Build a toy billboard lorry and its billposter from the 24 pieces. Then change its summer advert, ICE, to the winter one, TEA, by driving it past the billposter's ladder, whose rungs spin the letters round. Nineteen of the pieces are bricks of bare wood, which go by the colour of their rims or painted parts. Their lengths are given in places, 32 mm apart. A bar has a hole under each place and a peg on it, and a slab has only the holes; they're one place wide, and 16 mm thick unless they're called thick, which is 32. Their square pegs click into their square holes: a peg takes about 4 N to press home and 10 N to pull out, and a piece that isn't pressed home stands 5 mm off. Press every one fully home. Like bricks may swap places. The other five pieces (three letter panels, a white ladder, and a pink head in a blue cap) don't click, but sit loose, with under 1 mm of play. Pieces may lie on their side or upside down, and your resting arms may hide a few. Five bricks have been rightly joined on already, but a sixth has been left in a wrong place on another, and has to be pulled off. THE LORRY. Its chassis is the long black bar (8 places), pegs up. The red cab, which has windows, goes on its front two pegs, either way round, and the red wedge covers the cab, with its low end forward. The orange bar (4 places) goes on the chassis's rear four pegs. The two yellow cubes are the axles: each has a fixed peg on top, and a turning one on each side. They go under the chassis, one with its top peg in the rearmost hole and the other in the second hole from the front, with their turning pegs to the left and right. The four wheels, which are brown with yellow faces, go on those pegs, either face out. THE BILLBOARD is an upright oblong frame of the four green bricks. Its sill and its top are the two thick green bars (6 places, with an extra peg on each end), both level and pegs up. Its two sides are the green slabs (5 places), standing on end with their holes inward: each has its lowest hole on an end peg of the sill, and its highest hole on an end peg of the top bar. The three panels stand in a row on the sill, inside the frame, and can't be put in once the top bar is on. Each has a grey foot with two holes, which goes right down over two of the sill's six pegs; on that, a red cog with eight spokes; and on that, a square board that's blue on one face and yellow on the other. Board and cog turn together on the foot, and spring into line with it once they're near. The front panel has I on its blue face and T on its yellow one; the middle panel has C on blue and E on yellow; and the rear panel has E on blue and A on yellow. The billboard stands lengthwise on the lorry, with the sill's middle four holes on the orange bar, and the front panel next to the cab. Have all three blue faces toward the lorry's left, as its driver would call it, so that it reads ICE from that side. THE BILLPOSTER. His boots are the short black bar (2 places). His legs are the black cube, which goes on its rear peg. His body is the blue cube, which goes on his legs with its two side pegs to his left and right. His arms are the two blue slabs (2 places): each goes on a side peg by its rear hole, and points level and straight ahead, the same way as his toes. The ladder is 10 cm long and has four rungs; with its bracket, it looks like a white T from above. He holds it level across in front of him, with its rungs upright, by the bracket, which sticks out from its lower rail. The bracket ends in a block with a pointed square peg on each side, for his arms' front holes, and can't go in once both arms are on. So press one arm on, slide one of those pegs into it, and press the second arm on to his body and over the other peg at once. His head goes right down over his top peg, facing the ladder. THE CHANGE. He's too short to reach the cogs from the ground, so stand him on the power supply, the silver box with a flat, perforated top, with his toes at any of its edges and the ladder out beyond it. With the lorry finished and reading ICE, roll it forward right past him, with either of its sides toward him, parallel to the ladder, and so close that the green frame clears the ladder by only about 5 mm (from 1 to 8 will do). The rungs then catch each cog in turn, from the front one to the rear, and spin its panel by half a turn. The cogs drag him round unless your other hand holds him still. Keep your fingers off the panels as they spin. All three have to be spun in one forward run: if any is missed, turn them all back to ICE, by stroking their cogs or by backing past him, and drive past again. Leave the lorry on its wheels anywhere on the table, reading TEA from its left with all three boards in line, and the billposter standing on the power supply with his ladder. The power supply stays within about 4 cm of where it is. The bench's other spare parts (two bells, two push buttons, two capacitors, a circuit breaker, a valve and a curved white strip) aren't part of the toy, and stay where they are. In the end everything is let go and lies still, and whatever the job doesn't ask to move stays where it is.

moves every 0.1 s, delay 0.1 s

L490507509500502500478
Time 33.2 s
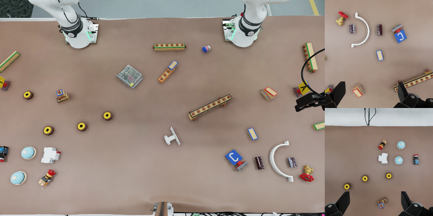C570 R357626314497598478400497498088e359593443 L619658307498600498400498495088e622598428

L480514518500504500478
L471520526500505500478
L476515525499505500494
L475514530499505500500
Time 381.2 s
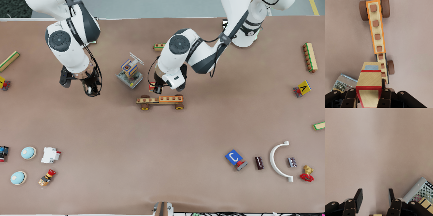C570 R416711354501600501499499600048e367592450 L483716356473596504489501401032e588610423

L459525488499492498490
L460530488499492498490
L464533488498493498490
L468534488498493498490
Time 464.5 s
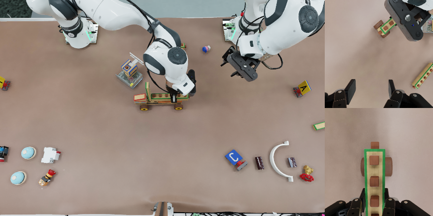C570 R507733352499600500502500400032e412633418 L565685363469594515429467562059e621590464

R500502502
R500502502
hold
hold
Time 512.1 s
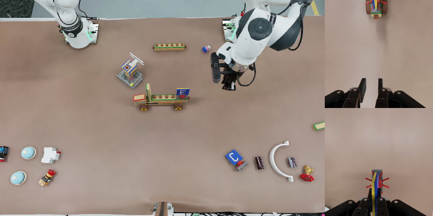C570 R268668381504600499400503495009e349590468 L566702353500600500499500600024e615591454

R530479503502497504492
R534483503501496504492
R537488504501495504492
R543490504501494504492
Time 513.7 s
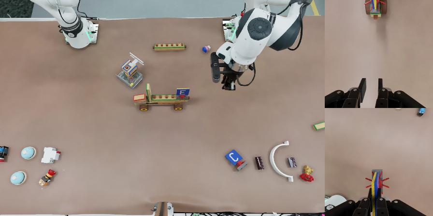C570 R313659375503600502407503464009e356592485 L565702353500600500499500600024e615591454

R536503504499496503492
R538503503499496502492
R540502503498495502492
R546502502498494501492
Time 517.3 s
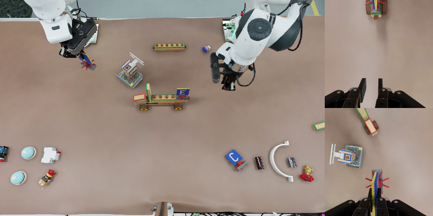C570 R417659365499600503454502411009e362590469 L565703353500600500499500600024e615591453

R541499488498496499492
R542500487498496500492
R543500485498496500492
R548499485498495500492
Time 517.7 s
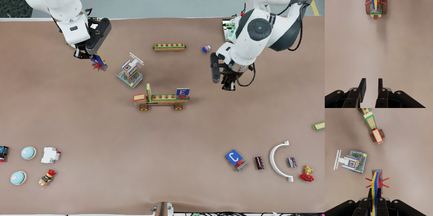C570 R431659363500600503462503407009e366590462 L565703353500600500499500600024e615591453

R539499486498496500492
R540499486498496501492
R540499485498495502492
R544499485497494502492
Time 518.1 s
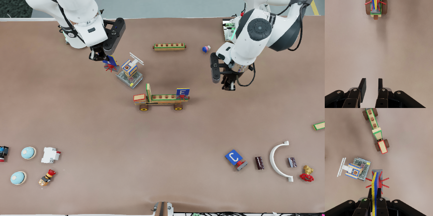C570 R442659362502600503469504405009e369591456 L565703353500600500499500600024e615591453

R535499486497495503492
R535499486497495503492
R537499486497495504492
R542498485497494504492
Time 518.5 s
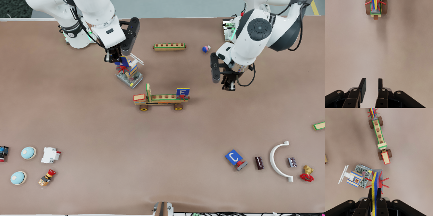C570 R455659360503600504477504403009e374594447 L565703353500600500499500600024e615591453

R535498487497495503492
R537499486497495503492
R539500484497495503492
R544499484497494503492
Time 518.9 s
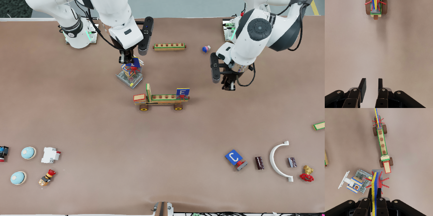C570 R465659359503600504484504401009e379597441 L565703353500600500499500600024e615591453

R537499486497495503492
R538504485497495503492
R540508485497495503492
R544511484496494502492
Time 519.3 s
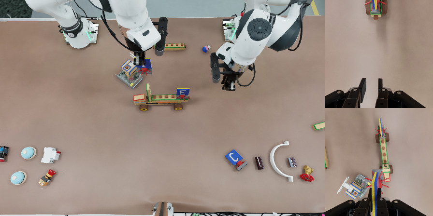C570 R478660357502600504492504400009e387604432 L565703353500600500499500600024e615591453

R536509486496495502492
R532519487496495502492
R527527487497496502492
R526535488496496502492
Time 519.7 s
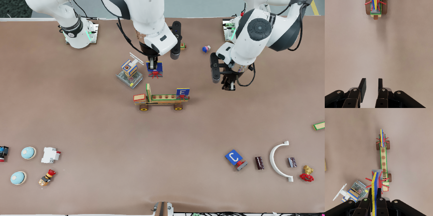C570 R487664355501600504497504400009e394610427 L565703353500600500499500600024e615591453

R520528489496497502492
R516532489495498501492
R511535490495498501492
R508541490494499501492
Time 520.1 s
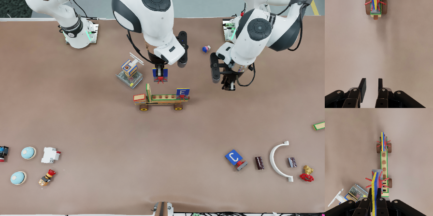C570 R492674354501600506500506400009e398614424 L565703353500600500499500600024e615591453

R504536493494499501492
R500540494494499502492
R497542495494500502492
R495544494495500502492
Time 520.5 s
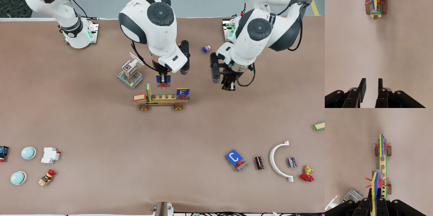C570 R495686354501600506502506400009e399616422 L565703353500600500499500600024e615591453

R495538494495500501492
R489532494495501501492
R486526494494500501492
R483520495494500502492
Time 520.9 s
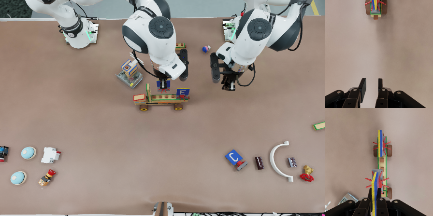C570 R494697353501600506501506400009e398616422 L565703353500600500499500600024e615591453

R482516496494500502492
R482511497494500502492
R482507497494499502492
R483506498494499502492
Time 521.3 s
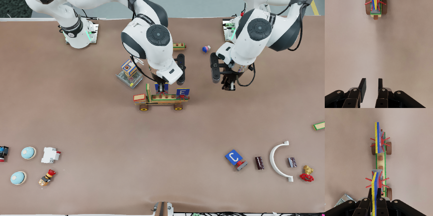C570 R492702353501600506501506400009e397616421 L565703353500600500499500600024e615591453

R484505498494499501492
R485506498494499501492
R485506498495499501492
R487504498495499501492
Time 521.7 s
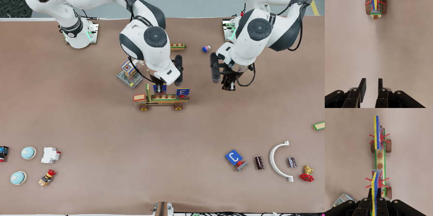C570 R490704353501600505501505400009e396615422 L565703353500600500499500600024e615591453

R489501498495499501492
R491499498495500501492
R492498499495500501492
R492498499495500501492
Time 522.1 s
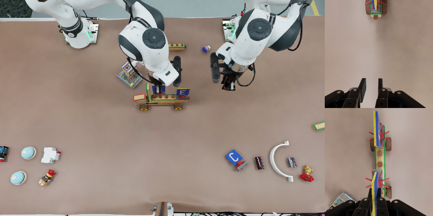C570 R489705353501600505501505400009e395614422 L565703353500600500499500600024e615591453

R492499499495500501492
R491500499495500502492
R492501501497500502492
R495502501
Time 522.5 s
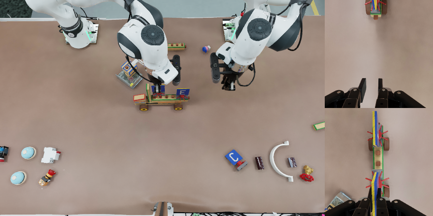C570 R488704352501600502502502400009e394613423 L565703353500600500499500600024e615591453

R498503501
R500503499
R502502499
R502501499
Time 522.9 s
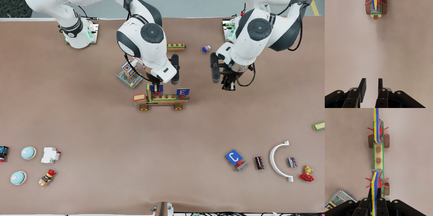C570 R487705353499600501502501400009e394611424 L565703353500600500499500600024e615591453

R503500499
R503500499
R503500499
R503500499
R503500499
R503500499
R502505499
R502508499
R502511499
R501513499
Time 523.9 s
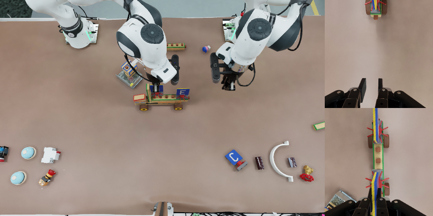C570 R487705353500600501501501400009e394612424 L565703353500600500499500600024e615591453

R500514499
R499514500
R498513500
R498510500
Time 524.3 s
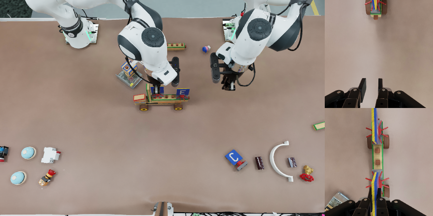C570 R487709352500600501501501400009e394613423 L565703353500600500499500600024e615591453

R497507501
R497505501
R497504501
R497504501
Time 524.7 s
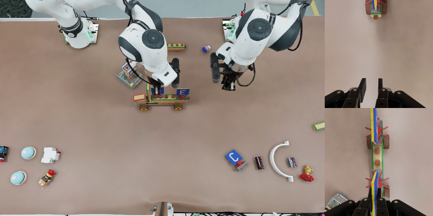C570 R488710352500600501501501400009e395613422 L565703353500600500499500600024e615591453

R497504501
R497503501
R497502501
R498500501
R498499501
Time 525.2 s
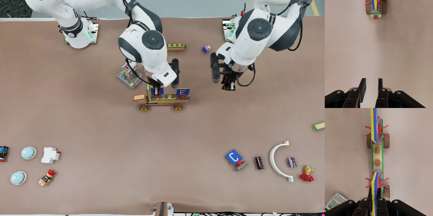C570 R487711352500600501501501400009e394613422 L565703353500600500499500600024e615591453

R499498500
R499498500
R499498500
R499498500
R499498500
R499498501
R499498501
hold
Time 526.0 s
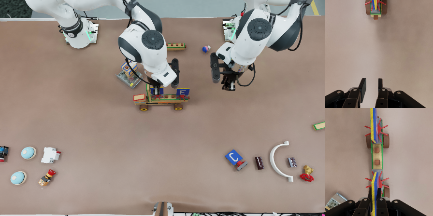C570 R487710352500600501501501400009e394613423 L565703353500600500499500600024e615591453

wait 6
R499502500
R499504500
R499504500
R500503500
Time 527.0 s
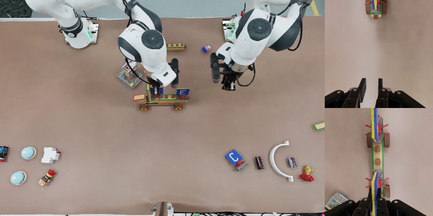C570 R486711353499600501501501400009e394613423 L565703353500600500499500600024e615591453

hold
hold
hold
R501502499
R501503499
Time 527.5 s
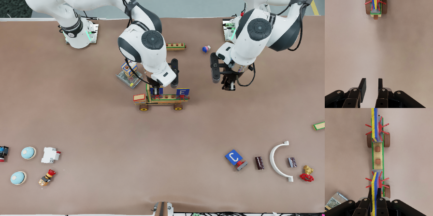C570 R486711353499600501501501400009e394613423 L565703353500600500499500600024e615591453

R501503499
R501502499
hold
hold
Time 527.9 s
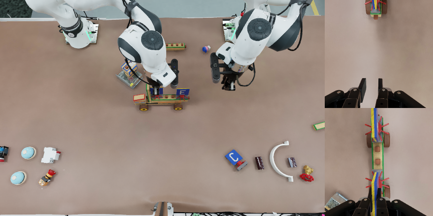C570 R486712352500600501501501400009e394613423 L565703353500600500499500600024e615591453

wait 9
R501502499
R501503499
R501503499
R501502499
hold
hold
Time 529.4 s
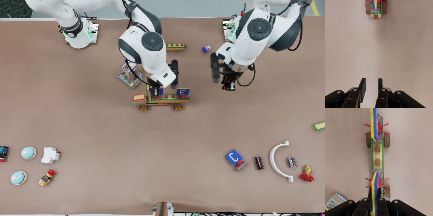C570 R486713352500600501501501400009e394613422 L565703353500600500499500600024e615591453

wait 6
R501500499
R501501500
hold
hold
hold
hold
hold
R501502500
R501503500
R501502500
hold
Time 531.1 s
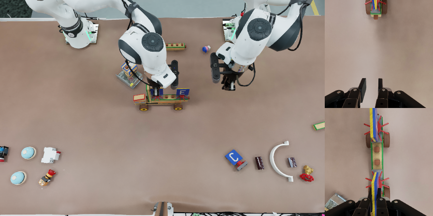C570 R487714352500600501501501400009e395614422 L565703353500600500499500600024e615591453

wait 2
R500502500
R500503500
R500505500
R500506500
R500505500
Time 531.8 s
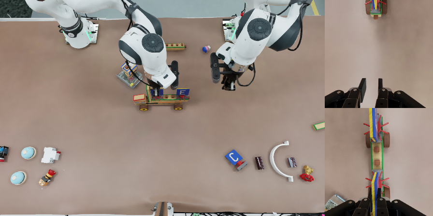C570 R487714352500600501501501400009e395614422 L565703353500600500499500600024e615591453

R500504501
R500502501
R499501500
R499500500
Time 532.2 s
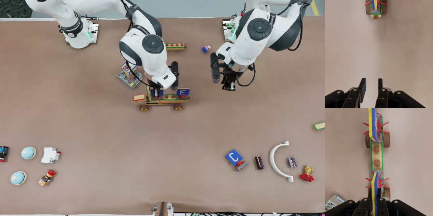C570 R487715352500600502501502400009e395614421 L565703353500600500499500600024e615591453

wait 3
R499500501499499500516
R499500501499499500516
R499500501499499500516
R498501502500500500508
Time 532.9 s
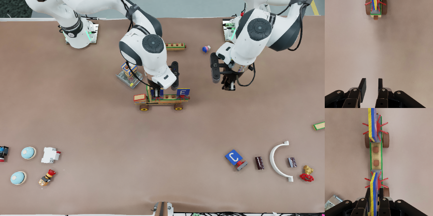C570 R487715352500600501501501400020e395614422 L565703353500600500499500600024e615591453

R498492503 L504507487498504498540
R498483503 L507515474495509496540
R498476502 L508521464494513495540
R498468503 L506528456494516496540
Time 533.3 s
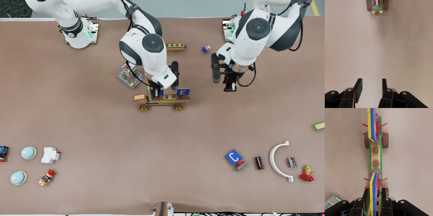C570 R487714351501600500502500400024e395614422 L568703349504600496504504600049e615591451

R497465503 L504533451495518496539
R497464504 L504534449495518496527
R498473505 L504534447495518495515
R499483507503499500500 L504534446495519495500
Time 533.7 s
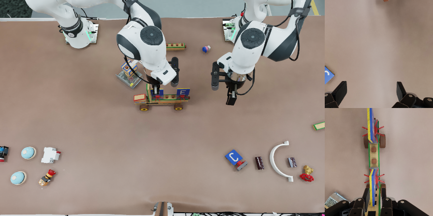C570 R487706350500600498501498400024e394612424 L571709340509599489518509598086e614593445

R500491507504499500500 L503532448496518495500
R500495508504499500500 L503532448496518494500
R500496508504499500500 L503532447496519494500
R500496507504499500500 L503532449496518494500
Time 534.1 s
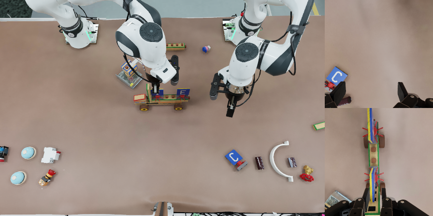C570 R487704350500600498501498400024e393611424 L574716327515597482534512593088e612596434

R501495506504499500500 L503533449496518494500
R501495505503499499500 L503534448497518493500
R502497502 L502534450497518493500
L501535449497518493500
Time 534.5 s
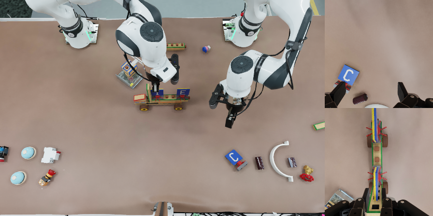C570 R487703352500600500502500400024e393611424 L577723314520595474549513586088e611601424

L501536449497519492500
L501536451498518492500
L500536450498518491500
L500536450498518491500
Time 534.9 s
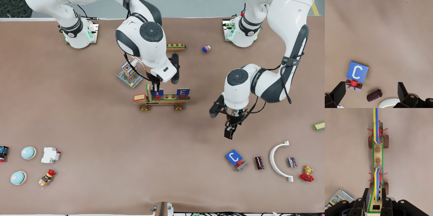C570 R487703352500600501502501400024e393611424 L581729302525591468562511577088e609608415

L499535452498517491500
L497530463499514494500
L497528468500512495500
L496525472500511495500
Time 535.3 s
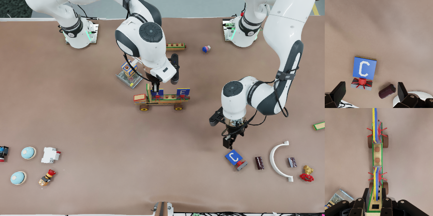C570 R487703352500600501502501400024e393611424 L583736291529588462572506569088e607615407

L497522474500511496500
L496522476500510496500
L496521479500509497500
L496521482500508498500
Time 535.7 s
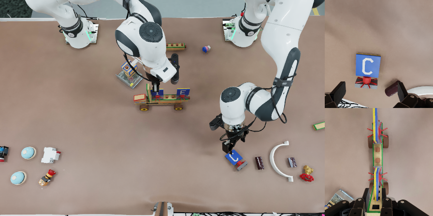C570 R487703352500600501502501400024e393611424 L584738285531586459577503564088e606619403

L495520484500507498500
L495520485500507498500
L495520486501507498500
L495520487501507499500
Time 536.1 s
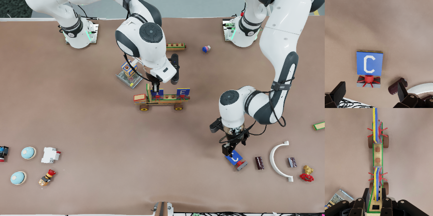C570 R487703352500600501502501400024e393611424 L584740282532584457579501562088e605622402

L495518489501506499500
L495517491501506500500
L494516493501505500500
L494515495501505501500
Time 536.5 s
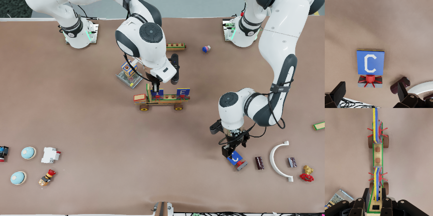C570 R487703352500600501502501400024e393611424 L585741280533584456580500560088e605623400

L494515495501505501500
L494515496501505501500
L495514496501503500500
L497511497
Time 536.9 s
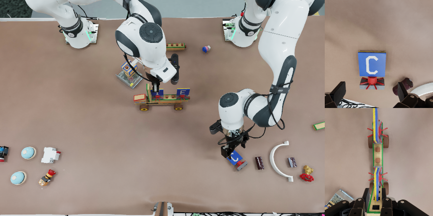C570 R487703352500600501502501400024e393611424 L584743280531584456582500558088e605624400

L498505497
L498500498
L499497500
L500496501
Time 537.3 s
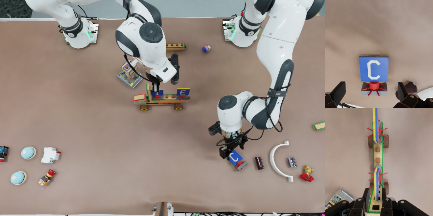C570 R487703352500600501502501400024e393611424 L583745278531584456582500557088e604626398

L501497502
L502498503
L502498503
L502498503
L501498503
L501498503
L501498503
L505508498
L508516495
L509522492
L506522492
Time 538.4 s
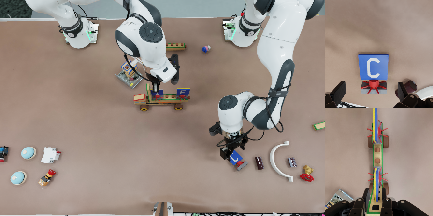C570 R487703352500600501502501400024e393611424 L585746278532584456582499557088e604627398

L503523489
L501521486
L501519484
L500518484
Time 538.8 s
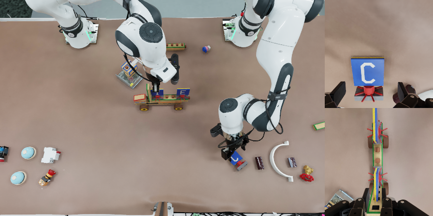C570 R487703352500600501502501400024e393611424 L587750278532584457582498557088e604629397

L500518485
L500517486
L501517486
L501516486
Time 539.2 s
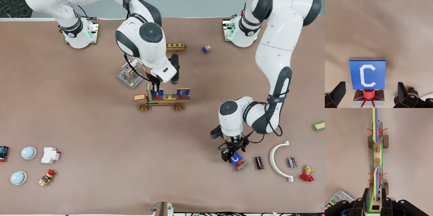C570 R487703352500600501502501400024e393611424 L587753276533584457582498557088e604632395

L500514487
L499511489
L498509490
L498508491
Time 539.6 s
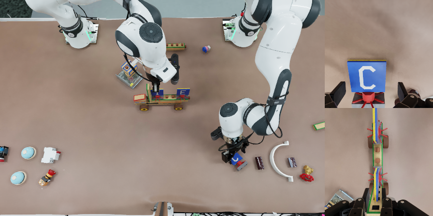C570 R487703352500600501502501400024e393611424 L588754275533584457582498558088e604633394

L498508491
L498508492
L498508493
L499507495
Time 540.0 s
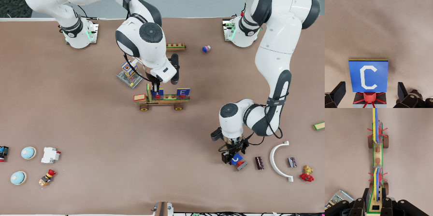C570 R487703352500600501502501400024e393611424 L588755274532584456582499557088e604634393

L498504497
L498501499
L498498500
L499497501
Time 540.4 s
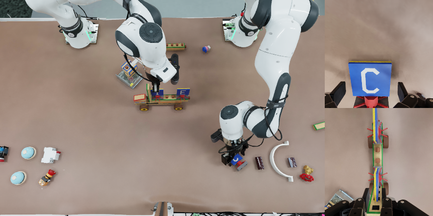C570 R487703352500600501502501400024e393611424 L588757272531584456582500557088e604636392

L500498502
L501499502
L501499503
L501499503
L501499503
L501499503
L501499503
L501499503500500500460
